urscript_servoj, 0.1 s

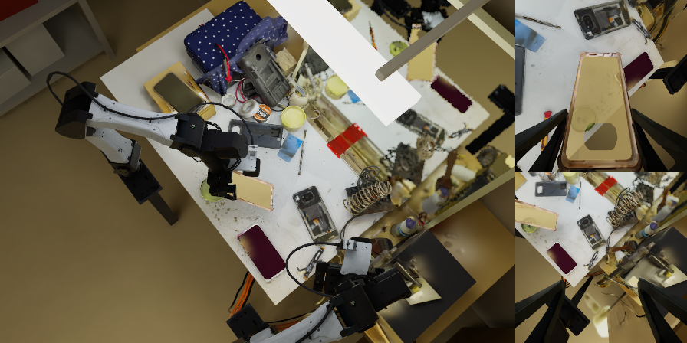R joints -11 73 83 -83 -25 -53, 250 -289 258, 33 36 -87, 71 -70 -2, 97. L joints -46 80 60 -47 11 -11, 195 58 138, 13 -41 -90, -62 -74 25, 87. Camera 22 -255 1338, 19 24 -95, 79 -62 0
servoj([-0.2002, 1.2816, 1.4408, -1.4473, -0.4284, -0.9247]) # right
rq_move(2) # right
servoj([-0.8071, 1.3877, 1.0428, -0.8200, 0.1936, -0.1974]) # left
rq_move(29) # left

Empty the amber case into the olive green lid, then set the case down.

rq_move(0) # right
servoj([-0.7207, 1.3142, 0.8963, -0.6184, 0.2200, 0.0752]) # left
rq_move(47) # left
